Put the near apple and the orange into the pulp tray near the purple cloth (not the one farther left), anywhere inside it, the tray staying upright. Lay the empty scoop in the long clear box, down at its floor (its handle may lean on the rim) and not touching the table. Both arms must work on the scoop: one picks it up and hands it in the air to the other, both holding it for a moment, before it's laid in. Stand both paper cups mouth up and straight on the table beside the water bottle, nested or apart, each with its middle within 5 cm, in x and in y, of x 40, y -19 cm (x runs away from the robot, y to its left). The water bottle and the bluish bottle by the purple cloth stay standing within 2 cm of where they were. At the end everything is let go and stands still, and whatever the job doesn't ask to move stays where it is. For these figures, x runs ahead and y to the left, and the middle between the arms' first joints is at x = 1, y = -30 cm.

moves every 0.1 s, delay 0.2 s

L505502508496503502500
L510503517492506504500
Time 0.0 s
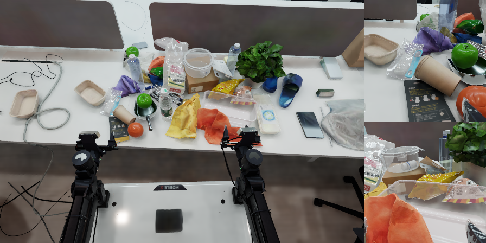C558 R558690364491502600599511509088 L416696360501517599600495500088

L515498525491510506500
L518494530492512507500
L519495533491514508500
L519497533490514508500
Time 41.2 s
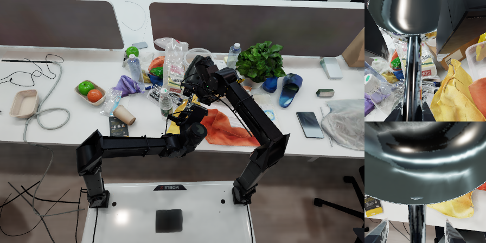C558 R510668385466585539589542486049 L508675375502520598588546489017

R496509505
R498506504
R498503503500500500460
R499502502500500500460
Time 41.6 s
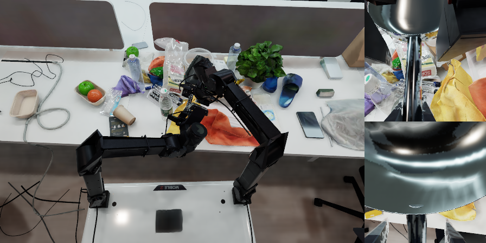C558 R509671386466586539589543486049 L508675375502520598588546489017

R499501502501500500465
R500501502501500500484
R500501502501500500484
R500500502501500500484
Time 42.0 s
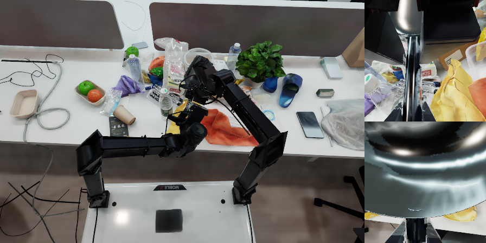C558 R509671386465586538589542486017 L508675375502520598588546489017

hold
hold
hold
hold
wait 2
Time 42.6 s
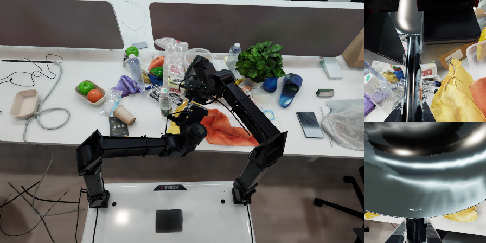C558 R508672386465585539589543486017 L508675376501520598588546489017

L500499500500500499534
L500500500500500499534
L500501500500501500527
R499499498 L500505500499501503507
R498499498 L500505499499501503500
R499499498 L500504500499501503500
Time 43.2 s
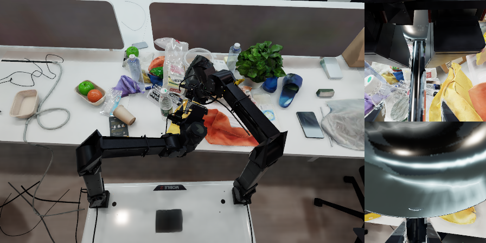C558 R509672387466585540590542486017 L508674376501518598590543491049

L500504500
L500503500
hold
hold
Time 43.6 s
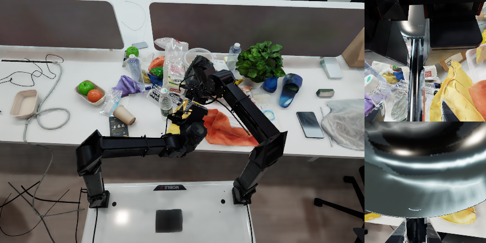C558 R509672387466585540590542486017 L508674375502519598589545490050

hold
L499497490496497498538
L498494481492494495538
R509502501499496496490 L491494475489490492525
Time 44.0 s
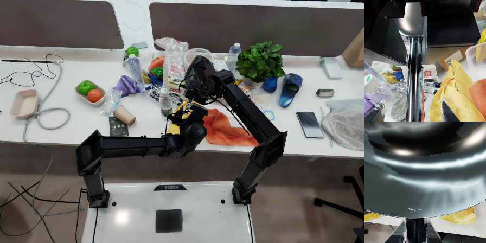C558 R509672387466585540590542486017 L508674375502520598589545489056

R519504502498492492490 L482498477487487491506
R529506504498487488490 L469505488485486491500
R534509504497485485490 L462508497485486491500
R534509503497484485490 L460510505485486490500
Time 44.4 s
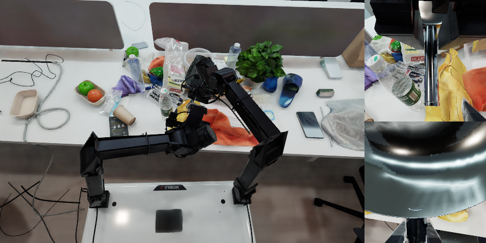C558 R513672387468587536592537491017 L505671367494534594594534494087

R531509502497484486490 L460507509487487490500
R523507501498488490490 L471504507491491492500
R523507502498488490490 L472505506491492493500
R526506503497487488490 L468508507489491493500
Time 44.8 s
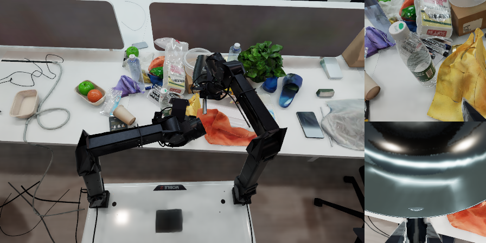C558 R525674389477593530597521507017 L491674369484551584597522505087

R523506502498490490490 L472506507491492494500
R525507501497489489490 L472506507491492494500
R526508502497487489490 L469508507489491493500
R523507501497490490490 L472506507490492495500
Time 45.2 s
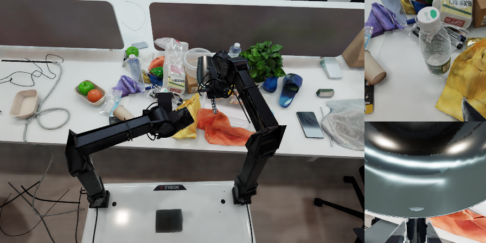C558 R533676390485595526597510521017 L481676371481562576598514513087

R524507501497489489490 L473506506490492494500
R527506502497487489490 L469508507488491493500
R523507502497490490490 L472505506491492494500
R525507501497490489490 L473506506490493494500
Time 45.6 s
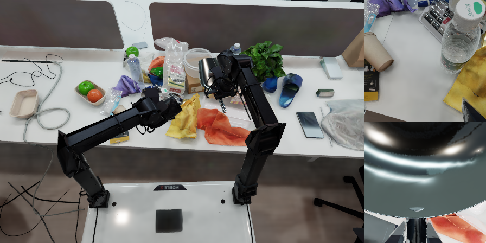C558 R542678391494597522593498537017 L468678374479575563597506525087

R527507502497488488490 L470508507488492493500
R523506501497489491490 L473507506490493495500
R526506501497489489490 L474507506490493495500
R529507502496487488490 L472508508488492493500
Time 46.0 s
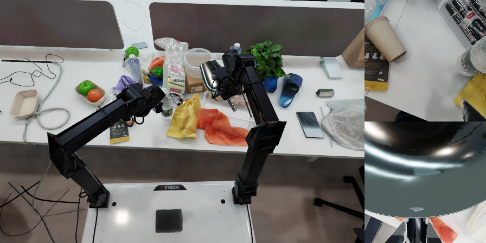C558 R551680393503598521587487548017 L457681377480584550594501535087

R523507501496490490490 L476506507491493494500
R525508501496489489490 L479511507490493494500
R530508502497487487490 L476515510487492492500
R524506502497490490490 L480512508490493495500
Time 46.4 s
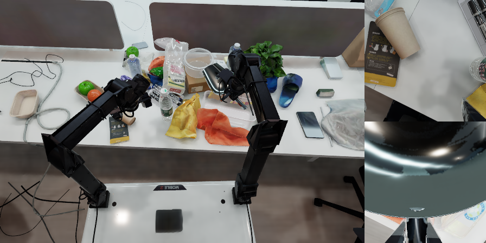C558 R559681394512597520577478560017 L448683380484591538589497544087

R526504502498490490490 L483514508489494494500
R529505503497487488490 L481518511487492492500
R533509503495485485490 L476525516485489491500
R534510503494485484490 L480527515484489490500
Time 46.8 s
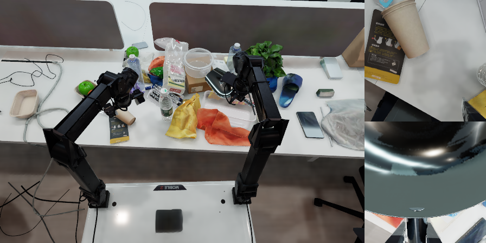C558 R568684395520596520566472570017 L441687384489596526584495554087

R521507501496490490490 L490517508489494493500
R517510502494490491490 L492518508490494494500
R518514502491489489490 L491522512488492493500
R516512500492492491490 L491521510490493494500
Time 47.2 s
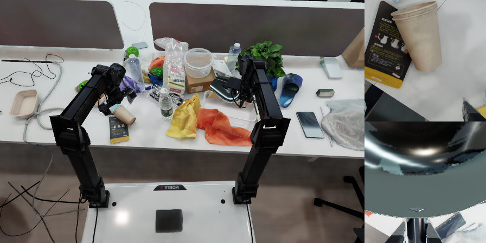C558 R578687396531593520548467581017 L434696389499600509575495566087

R512516499490493491490 L492523509489492494500
R510519500488492490490 L495524513488491492500
R509518499489494491490 L494523510489492494500
R506521498487494492490 L495520506490493495500
